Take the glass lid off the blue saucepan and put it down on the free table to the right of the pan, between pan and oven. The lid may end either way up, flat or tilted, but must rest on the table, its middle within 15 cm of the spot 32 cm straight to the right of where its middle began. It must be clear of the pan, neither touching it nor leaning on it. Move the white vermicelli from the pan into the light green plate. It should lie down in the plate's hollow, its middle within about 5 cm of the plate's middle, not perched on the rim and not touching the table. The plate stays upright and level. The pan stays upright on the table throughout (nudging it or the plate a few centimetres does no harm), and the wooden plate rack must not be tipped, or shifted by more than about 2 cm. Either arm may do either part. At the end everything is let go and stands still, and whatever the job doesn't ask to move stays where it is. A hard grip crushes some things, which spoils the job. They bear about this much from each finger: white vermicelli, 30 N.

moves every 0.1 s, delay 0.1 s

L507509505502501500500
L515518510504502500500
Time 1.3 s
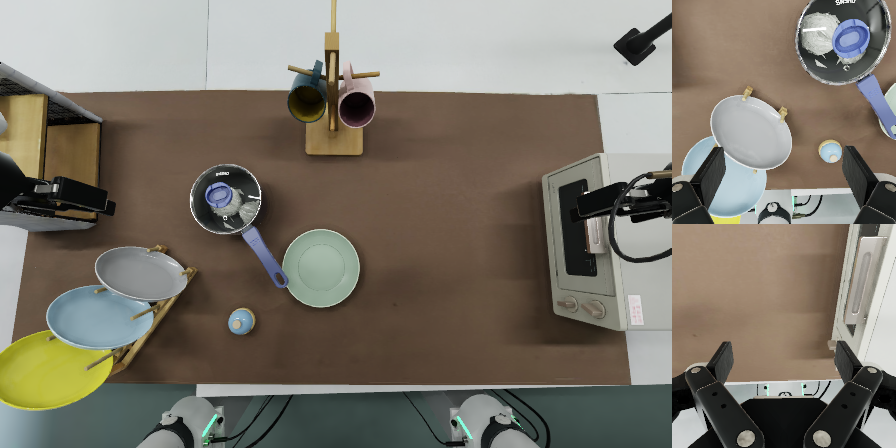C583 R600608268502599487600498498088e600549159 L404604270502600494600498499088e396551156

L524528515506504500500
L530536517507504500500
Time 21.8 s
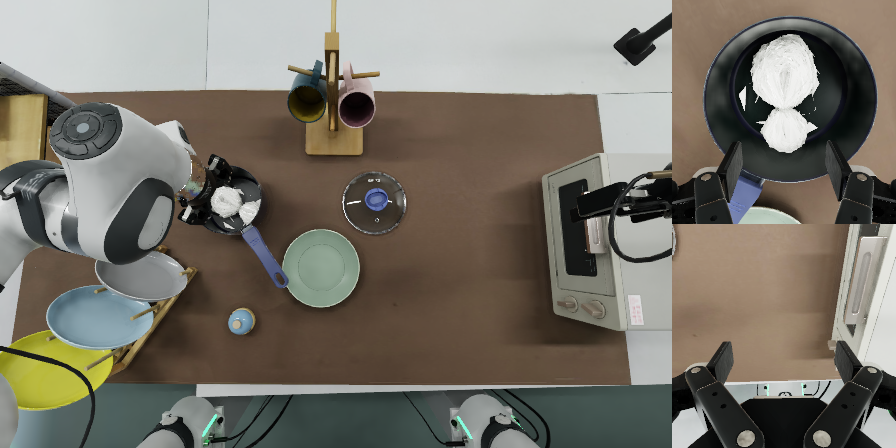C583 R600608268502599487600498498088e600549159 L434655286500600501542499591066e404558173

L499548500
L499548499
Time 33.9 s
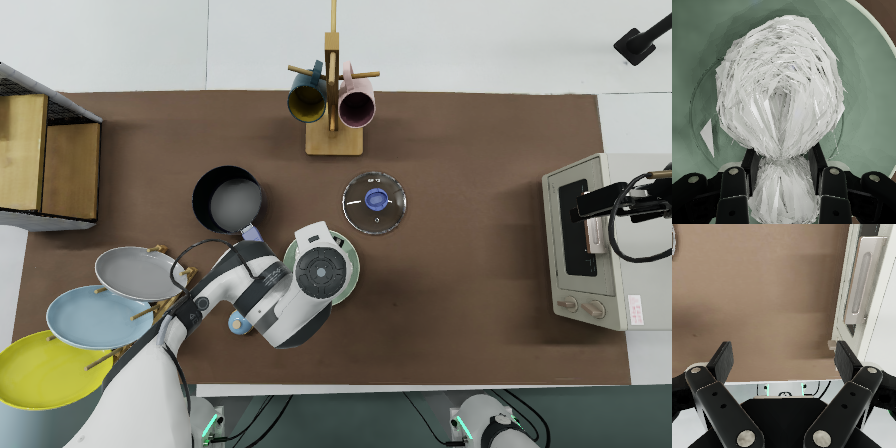C583 R600608268502599487600498498088e600549159 L493681248500600500541500591041e419561171

L499499498
L498499499
L498500499
hold
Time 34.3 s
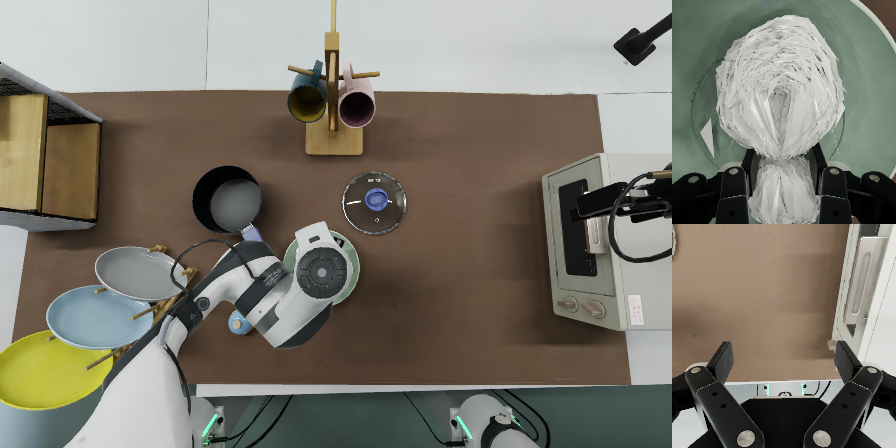C583 R600608268502599487600498498088e600549159 L493681248500600500541500591041e419561171

hold
L499499500500500500513
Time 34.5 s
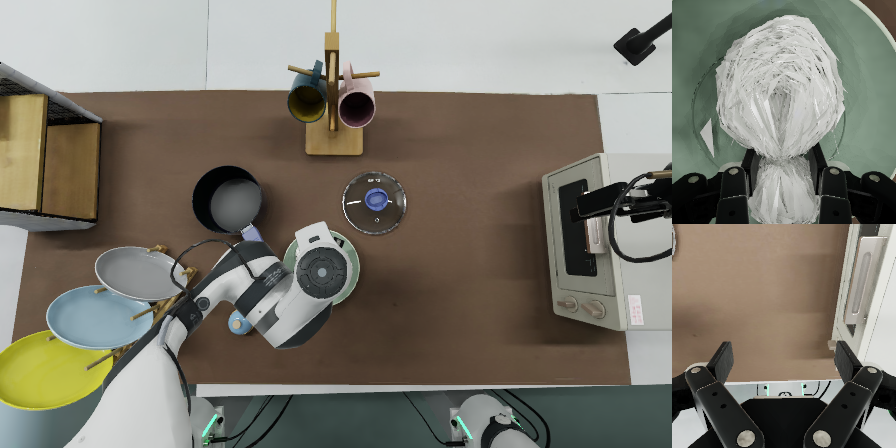C583 R600608268502599487600498498088e600549159 L493681248500600500541500591041e419561171

L499499500500500500513
L499499500500500500513
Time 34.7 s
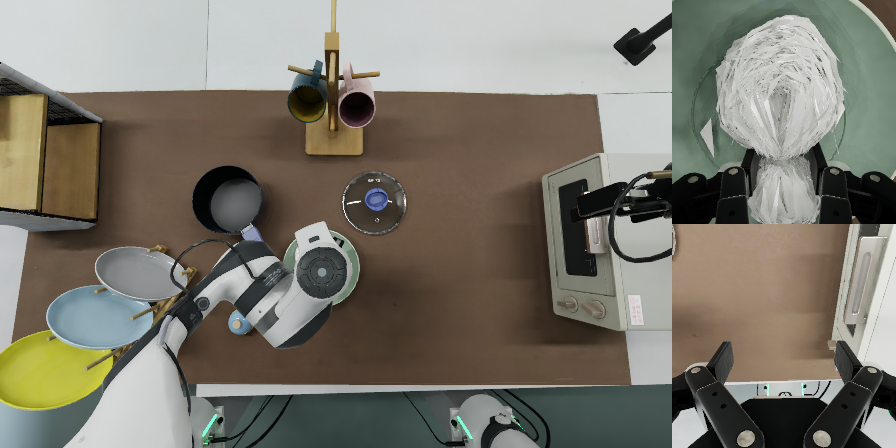C583 R600608268502599487600498498088e600549159 L493681248500600500541500591053e419561171

hold
hold
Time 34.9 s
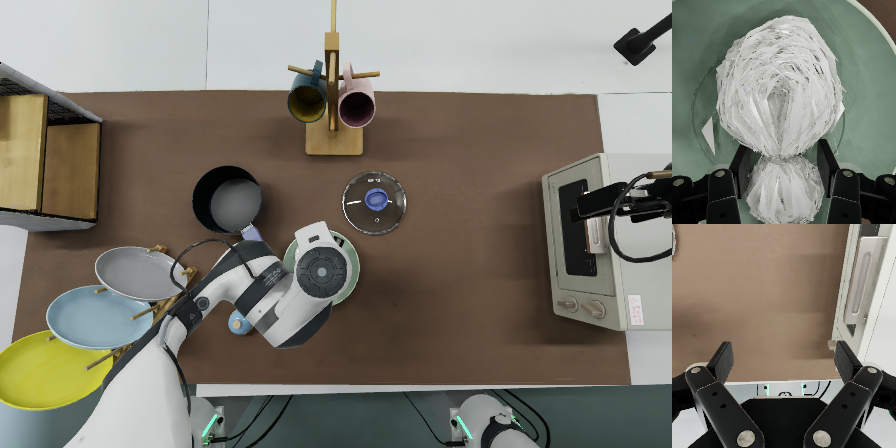C583 R600608268502599487600498498088e600549159 L493681248500600500541500591054e419561171

hold
hold
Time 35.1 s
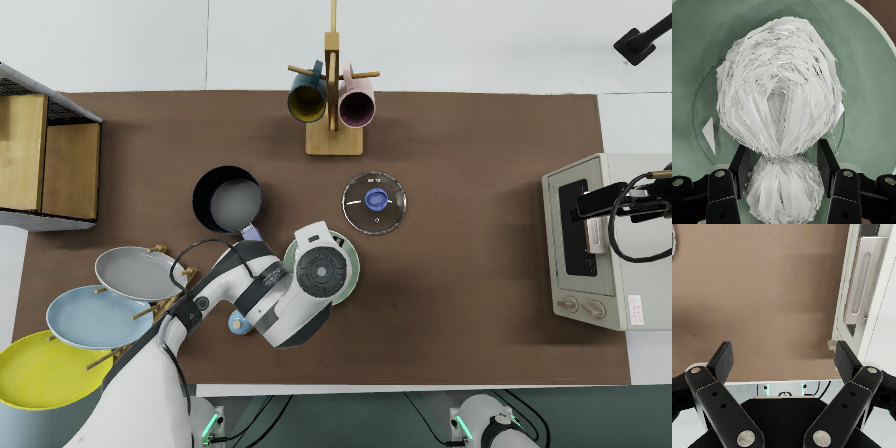C583 R600608268502599487600498498088e600549159 L493681248500600500541500591054e419561171

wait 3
L500492499
L500485499
L500467499
L500451499
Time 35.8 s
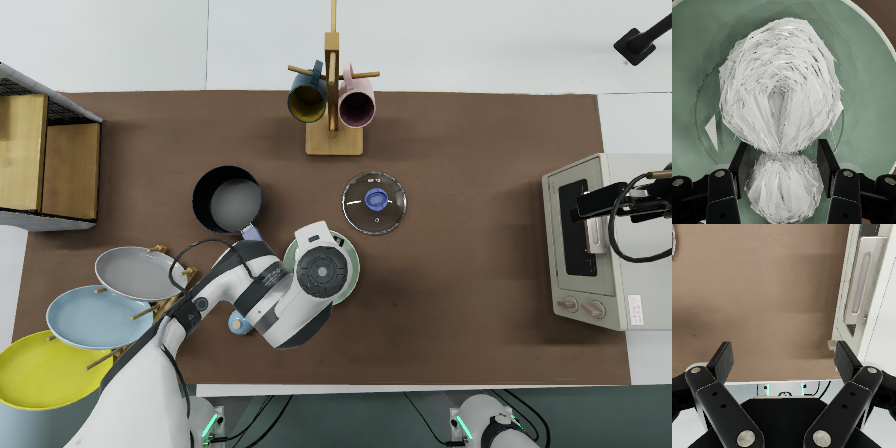C583 R600608268502599487600498498088e600549159 L493678248499600500541501591054e419560170

L500438499500500499534
L500431497500500499534
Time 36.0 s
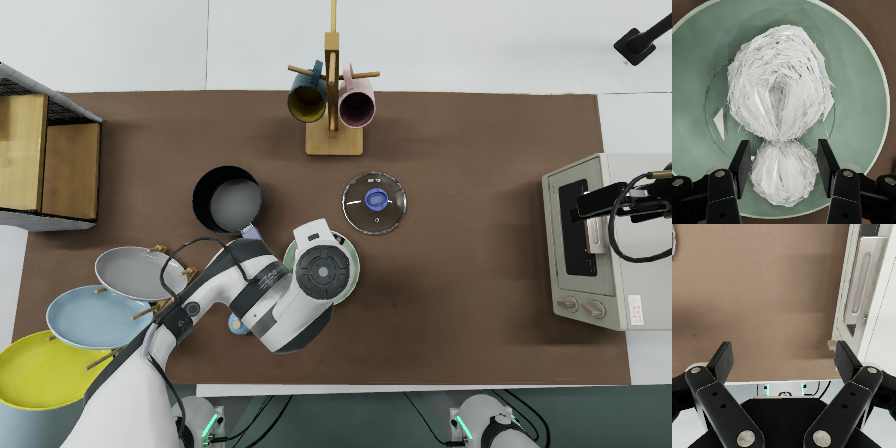C583 R600608268502599487600498498088e600549159 L492670249498600501541500591055e417558167

L497431492499500498532
L494433487499501498519
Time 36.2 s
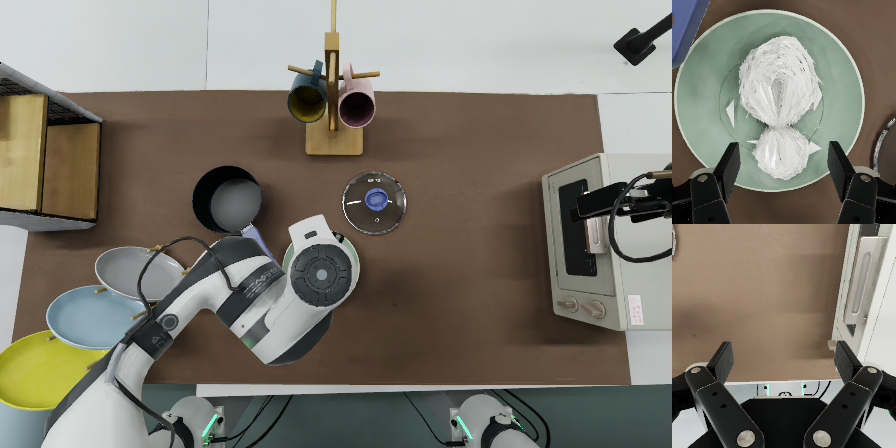C583 R600608268502599487600498498088e600549159 L492661249497600502540500592076e415557165

L483442476498501497505
L473449467497501497500
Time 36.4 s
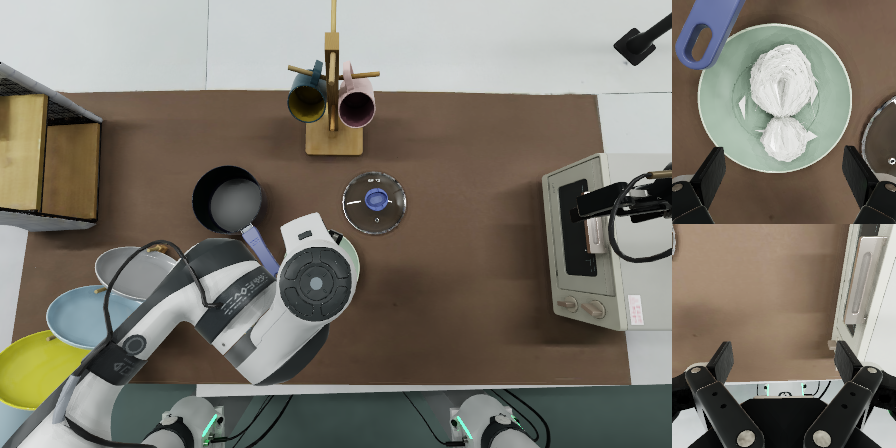C583 R600608268502599487600498498088e600549159 L490651248497600502540499592088e413555160

L467461463497501497500
L464471462498501497500
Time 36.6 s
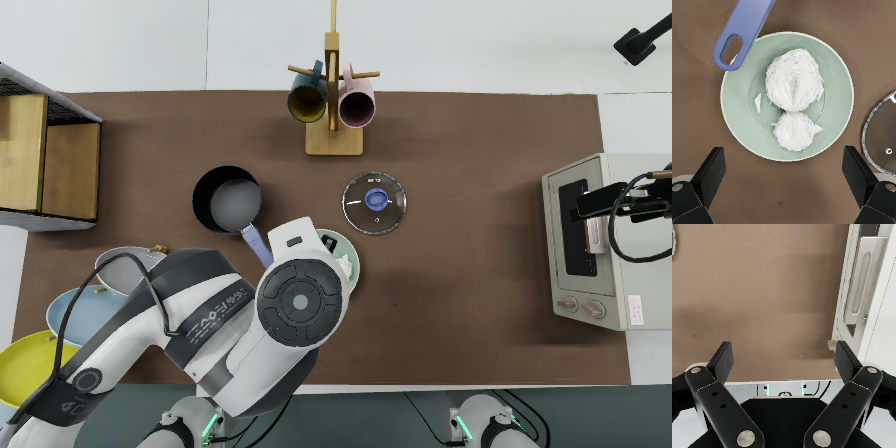C583 R600608268502599487600498498088e600549159 L487642244497600502540500592088e409553155

L463479462498501496500
L473489471498501496500
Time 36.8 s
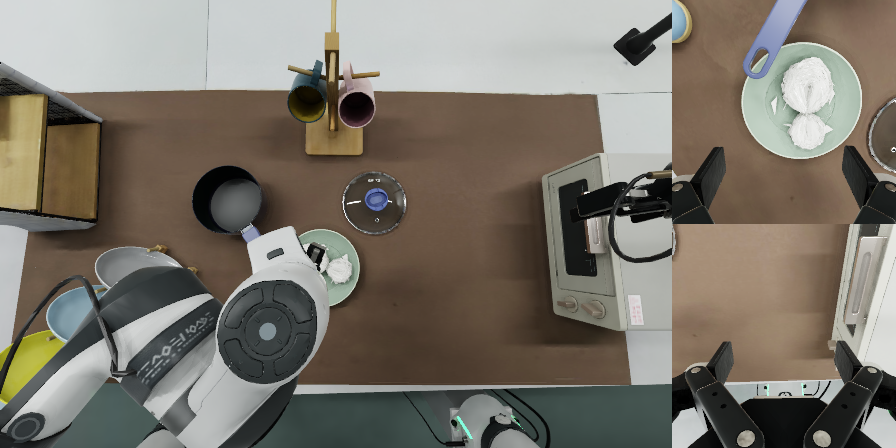C583 R600608268502599487600498498088e600549159 L480635239497600501540500592088e404550148

L475491473498501497500
L478492475498501497500
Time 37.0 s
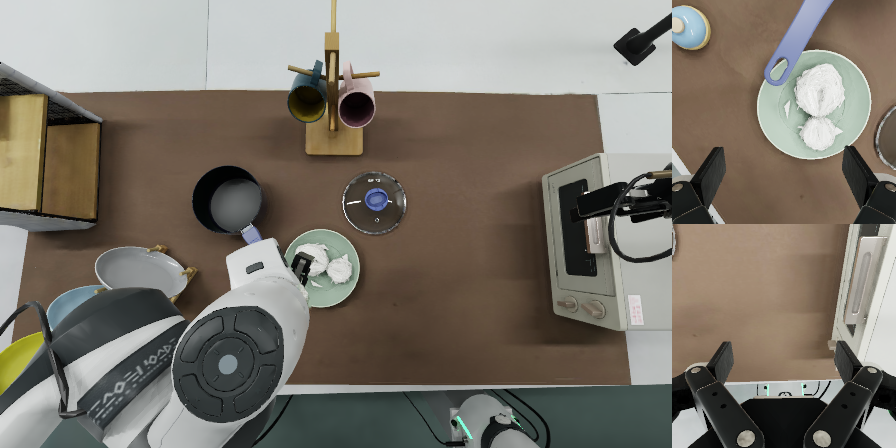C583 R600608268502599487600498498088e600549159 L477633236497600502540500592088e402550144

L480492475498501497500
L482493477498501497500
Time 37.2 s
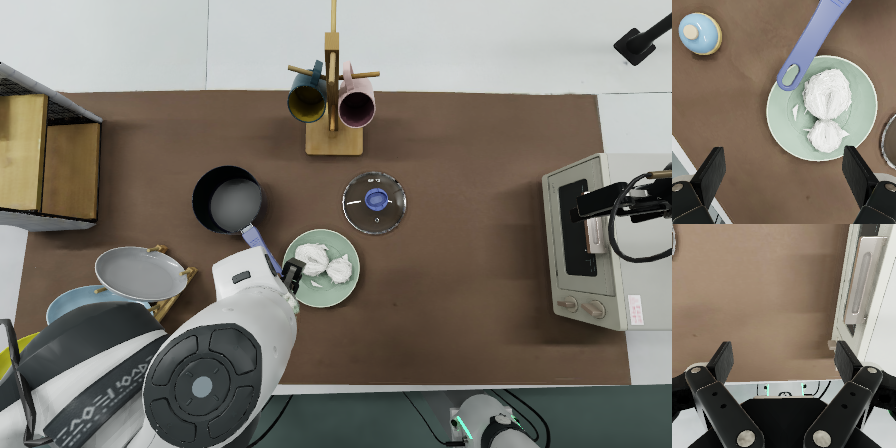C583 R600608268502599487600498498088e600549159 L474631234497600501540500592088e400549141

L484494479499501497500
L486496482499501496500
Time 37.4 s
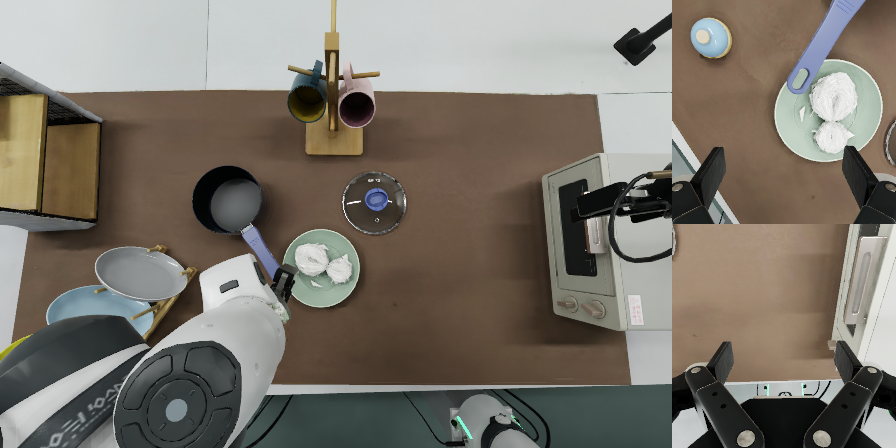C583 R600608268502599487600498498088e600549159 L471629231497600501540500592088e398549138

L489498484498502496500
L491499485498502497500
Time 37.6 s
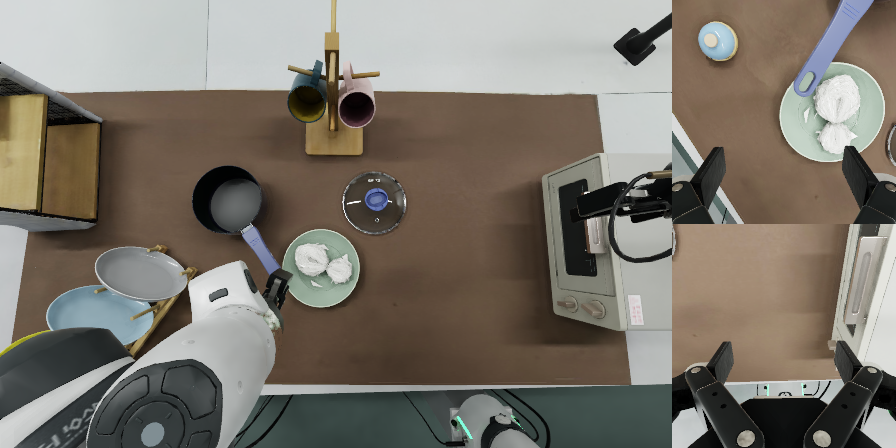C583 R600608268502599487600498498088e600549159 L469628229497600502540500592088e396549135

L492500487498501497500
L493500487498501497500
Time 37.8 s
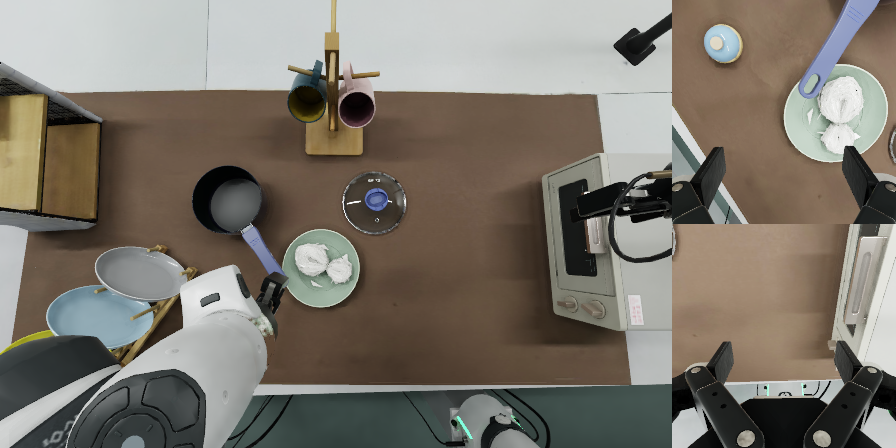C583 R600608268502599487600498498088e600549159 L468627228497600501540500592088e395549133

L493500488498501497500
L494500488498501497500
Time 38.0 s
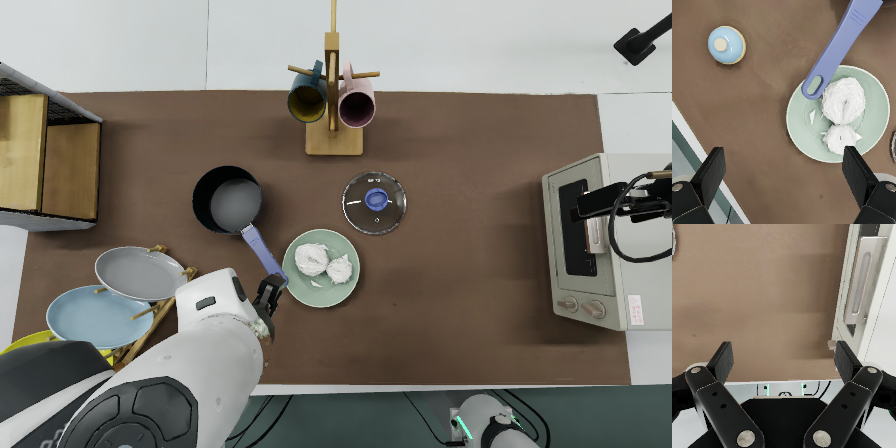C583 R600608268502599487600498498088e600549159 L467626228497600501540500592088e394549133

L496501490499501496500
L498503491499502496500
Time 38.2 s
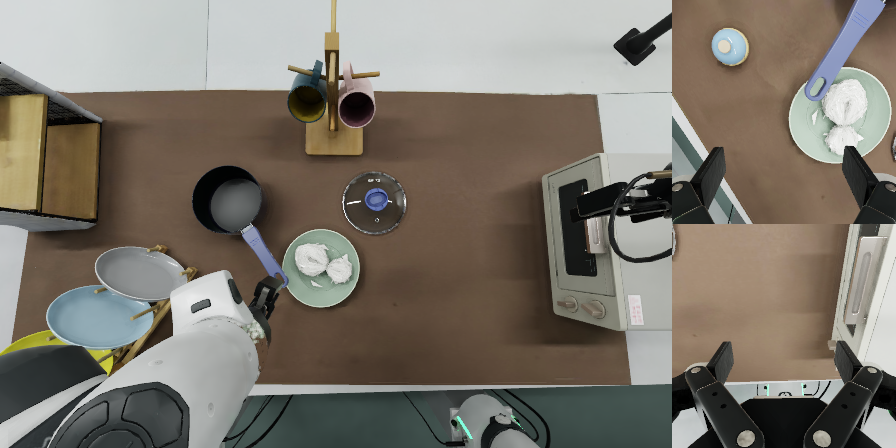C583 R600608268502599487600498498088e600549159 L466626227497600501540500592088e394549132

L499504492499502497500
L500505493499501497500
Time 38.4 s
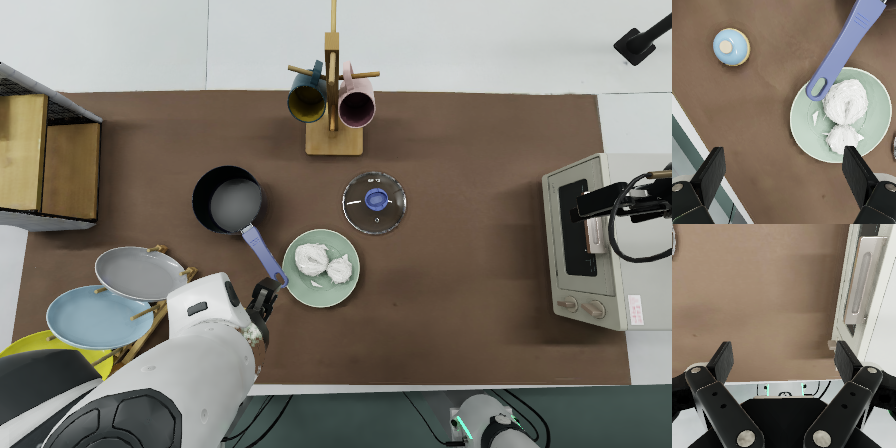C583 R600608268502599487600498498088e600549159 L466625227497600501540500592088e393549131

L501505494499501497500
L501505494499501497500
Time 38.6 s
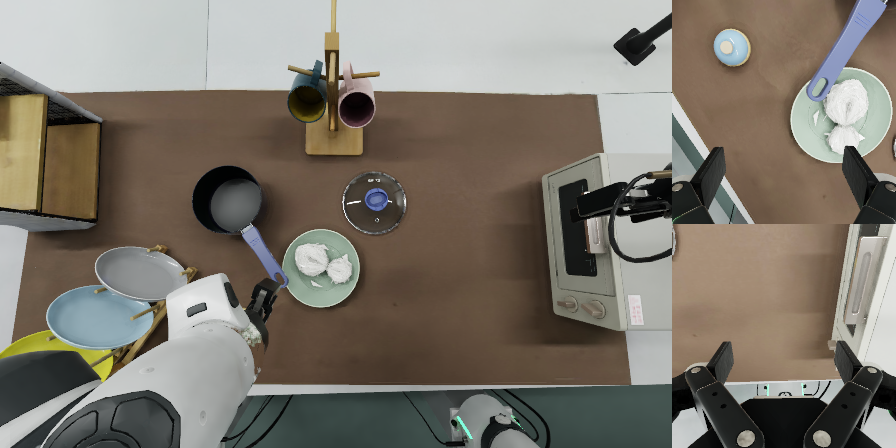C583 R600608268502599487600498498088e600549159 L465626226497600501540500592088e393549131

L501504496499501497500
L501502498
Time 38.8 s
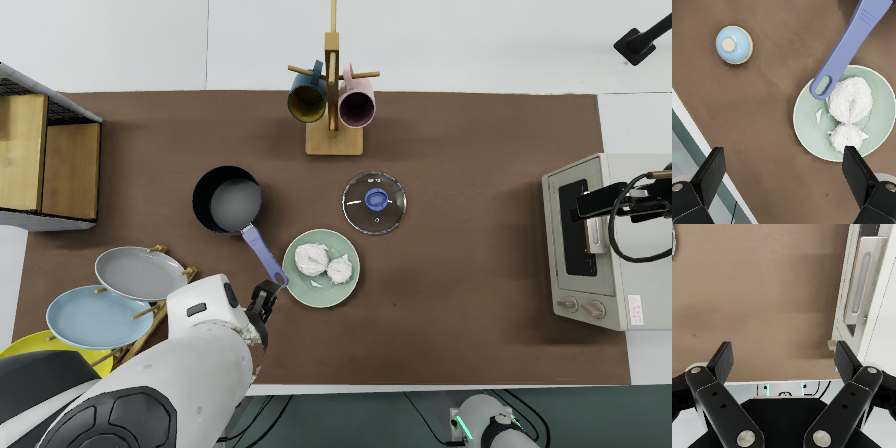C583 R600608268502599487600498498088e600549159 L465626225499600500540501591088e393549130

hold
hold
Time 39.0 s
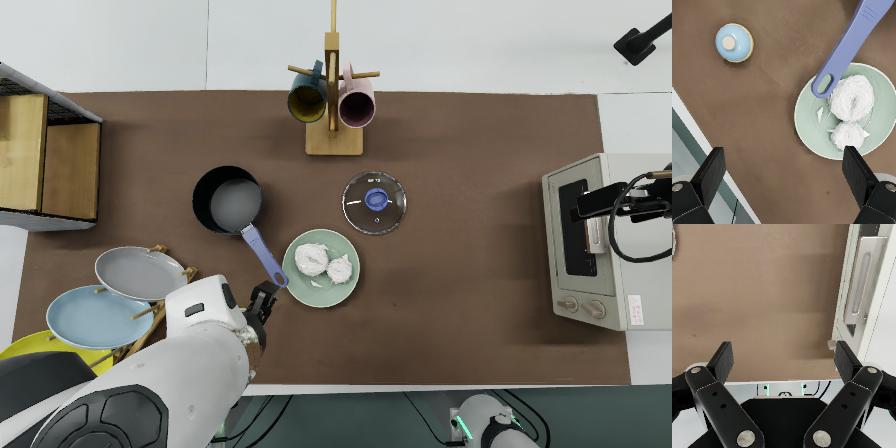C583 R600608268502599487600498498088e600549159 L465627225500600500541500591088e393550129

hold
hold
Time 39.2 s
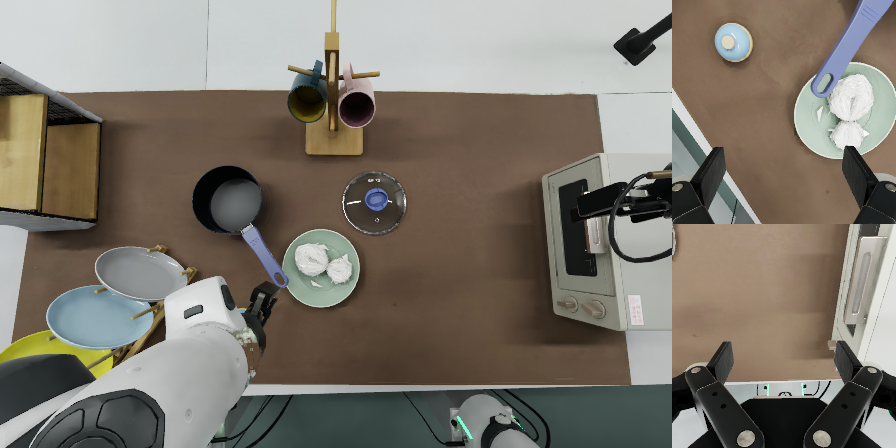C583 R600608268502599487600498498088e600549159 L465627225500600500541500591088e393550129

hold
hold
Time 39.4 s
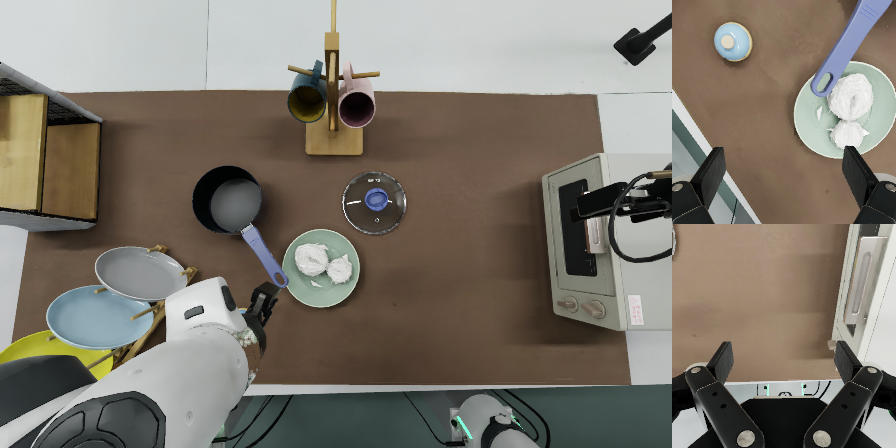C583 R600608268502599487600498498088e600549159 L466627225500600500541500591088e393550129

hold
hold
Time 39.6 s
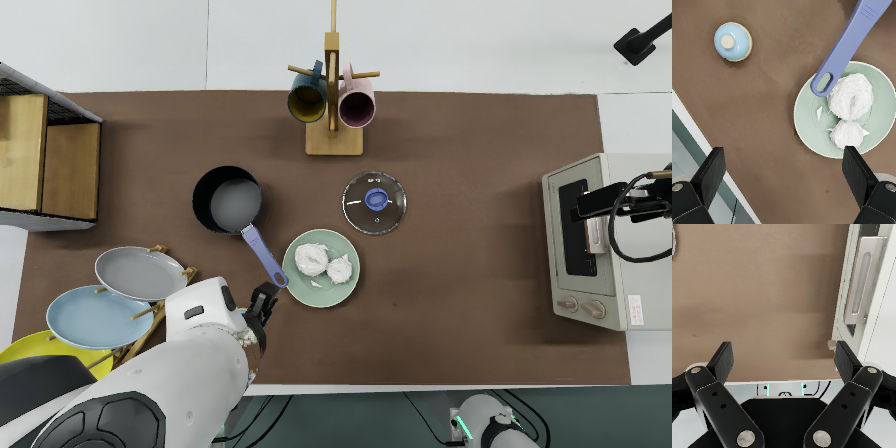C583 R600608268502599487600498498088e600549159 L466627225500600500541500591088e393550129

hold
hold
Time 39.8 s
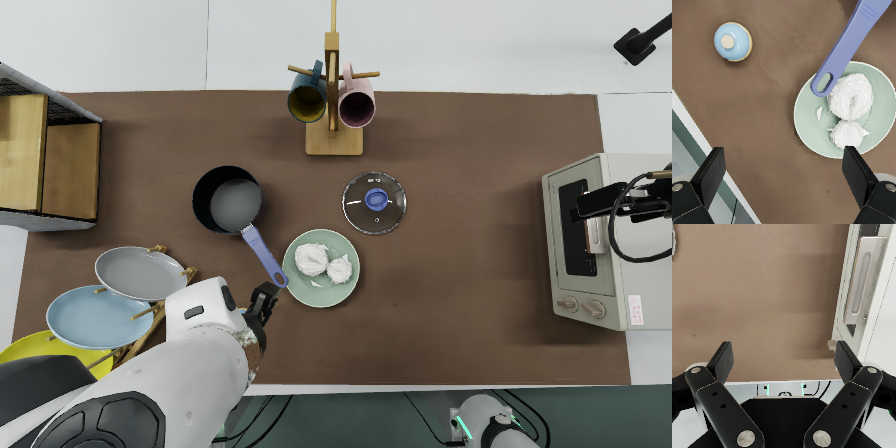C583 R600608268502599487600498498088e600549159 L466627225500600500541500591088e393550129

hold
hold
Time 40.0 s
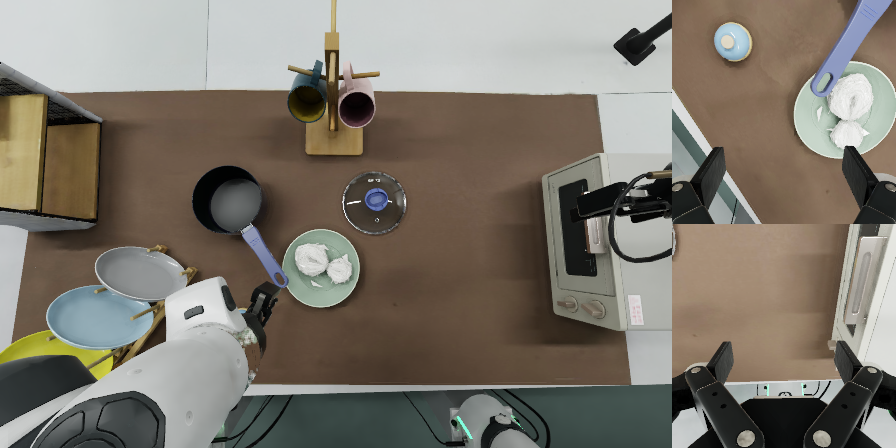C583 R600608268502599487600498498088e600549159 L466627225500600500541500591088e393550129

hold
hold
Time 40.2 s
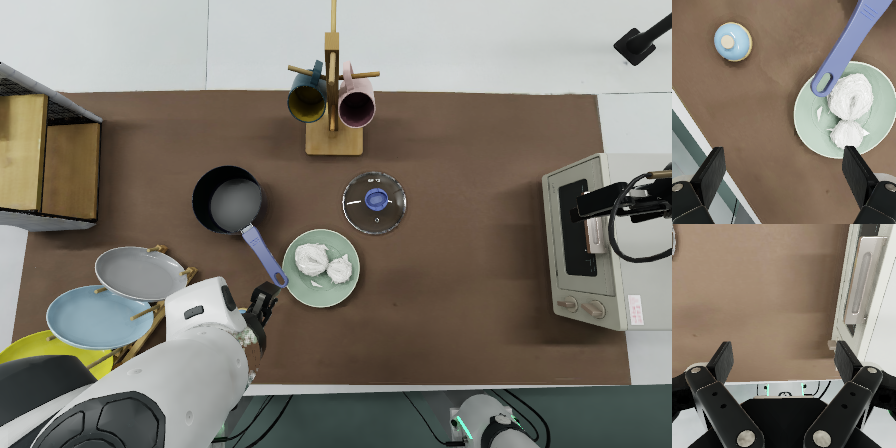C583 R600608268502599487600498498088e600549159 L466627225500600500541500591088e393550129

hold
hold
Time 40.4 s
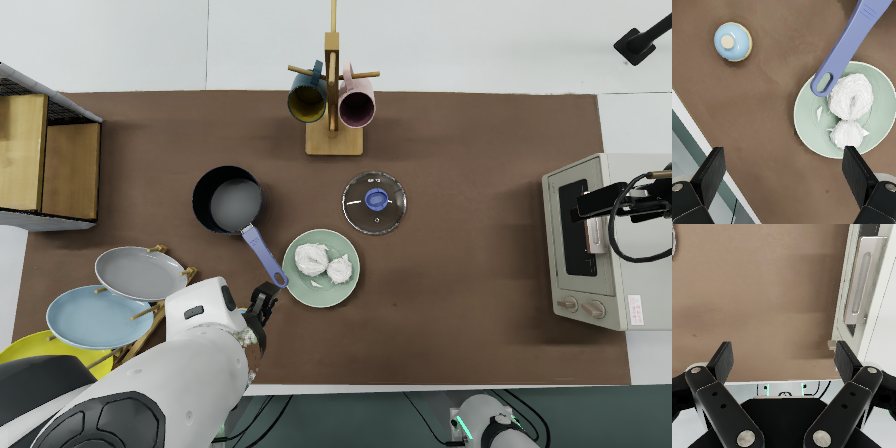C583 R600608268502599487600498498088e600549159 L466627225500600500541500591088e393550129

done
